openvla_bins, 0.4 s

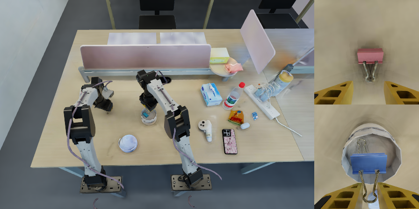R -49 19 981, -8 57 82, 70 62 -37, 14. L -318 20 1076, 4 39 92, 95 27 -16, 32. Camera 979, 1 -52 -85

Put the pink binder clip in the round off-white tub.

126 149 142 113 136 122 16 127 138 144 129 125 125 91
